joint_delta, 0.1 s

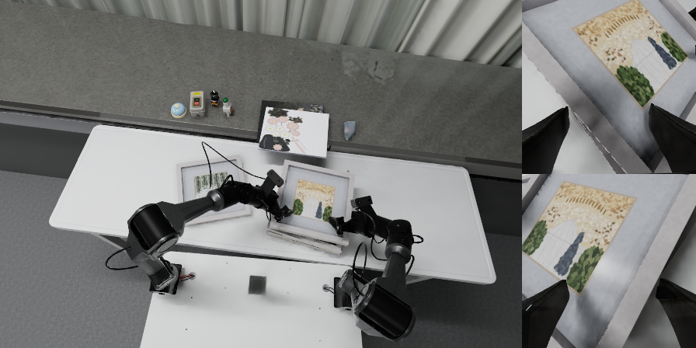R joints -28 64 -28 50 54 -77, 214 -266 115, 49 43 -76, 36 -89 -27, 87. L joints -45 97 -59 -39 25 27, 246 -57 115, 22 -60 -77, -75 -61 25, 85. Camera -110 6 1001, 46 1 -89, 7 -100 2

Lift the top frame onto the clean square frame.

R513487493509556501499 L474485485501494514499
